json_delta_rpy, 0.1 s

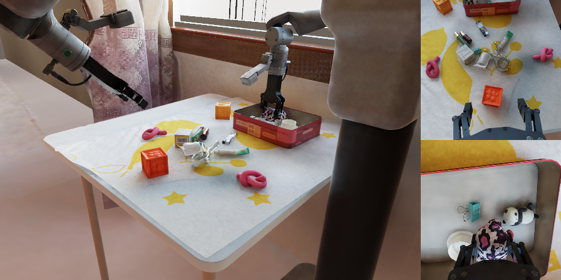R 401 -186 47, 1 7 -100, 100 -5 0, 42. L 383 327 199, 1 -71 -71, -100 -2 1, 72. Camera -225 623 384, 70 -60 -40, -65 -76 0

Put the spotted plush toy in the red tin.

{"right": {"position": {"x": 0.6, "y": 0.7, "z": -2.7}, "grip": 0.45}}
